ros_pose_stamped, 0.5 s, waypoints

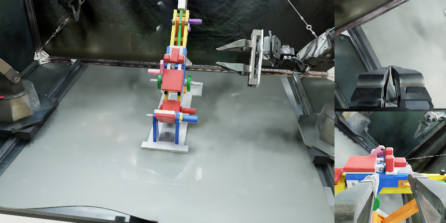R 83 -127 217, 0 100 2, 67 -2 74, 31. L 247 342 254, 24 -14 -96, -46 -89 1, 0. Camera -745 -87 587, 82 11 -56, 13 -99 0
right_pose: {position: {x: 0.0826, y: -0.1270, z: 0.2168}, orientation: {x: -0.251, y: -0.652, z: -0.667, w: 0.258}}
right_gripper: {position: 0.0315}
left_pose: {position: {x: 0.2471, y: 0.3416, z: 0.2544}, orientation: {x: 0.962, y: -0.233, z: 0.135, w: 0.038}}
left_gripper: {position: 0.0000}

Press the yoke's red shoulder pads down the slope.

right_pose: {position: {x: 0.0826, y: -0.1302, z: 0.2073}, orientation: {x: -0.264, y: -0.657, z: -0.657, w: 0.260}}
right_gripper: {position: 0.0321}
left_pose: {position: {x: 0.2463, y: 0.3439, z: 0.2484}, orientation: {x: 0.965, y: -0.230, z: 0.124, w: 0.032}}
